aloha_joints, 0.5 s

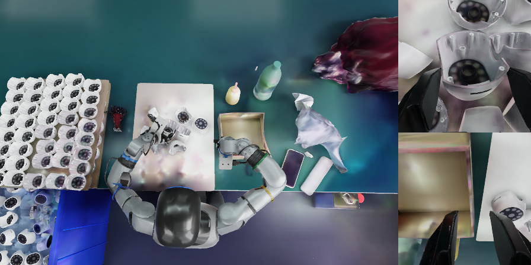R joints -82 -68 62 -10 -16 -40 76, 285 -138 134, 28 0 -96, 1 100 0, 30. L joints -54 52 -30 -1 -64 68 1, 363 109 74, 55 -38 -74, -57 -82 0, 63. Camera 42 -46 1087, 29 1 -96, 1 -100 -1
[-0.947, 0.907, -0.526, -0.016, -1.123, 1.184, 0.021, 0.77, -1.426, -1.192, 1.078, -0.170, -0.284, -0.699, 1.330, 0.37]

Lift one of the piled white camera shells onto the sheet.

[-1.076, 0.922, -0.440, -0.017, -1.251, 1.366, 0.087, 0.26, -1.426, -1.192, 1.078, -0.170, -0.284, -0.699, 1.330, 0.37]
